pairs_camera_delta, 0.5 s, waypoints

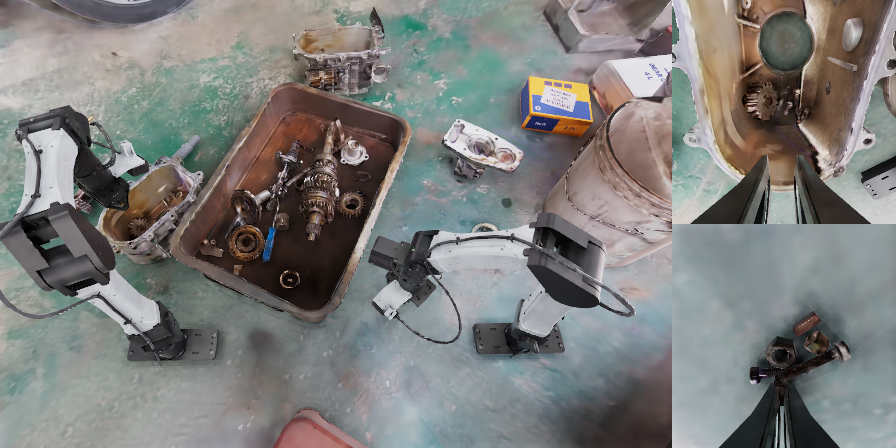R 173 172 943, 2 48 88, -69 -63 36, 7. L -495 -47 874, 1 47 88, 82 50 -27, 18. Camera 928, 0 -47 -88

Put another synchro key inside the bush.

R: position x=-28 y=-38 z=-60 rotation rx=+3.9 ry=-6.3 rz=+9.6 grip=-7 | L: position x=+0 y=+0 z=+0 rotation rx=-0.4 ry=+0.1 rz=+0.2 grip=-1
